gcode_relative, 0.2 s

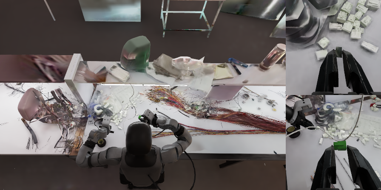R 258 5 182, 41 79 -45, 89 -46 0, 20. L 246 237 46, 59 -5 -81, -10 -99 -1, 11. Camera -174 0 1085, 56 0 -83, 1 -100 1

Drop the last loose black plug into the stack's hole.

T1 G91 G1 X0.0 Y0.0 Z0.0 A0.0 B0.0 C0.0 S0.0
T2 G91 G1 X-25.5 Y10.7 Z5.1 A-0.4 B0.1 C-0.8 S0.0
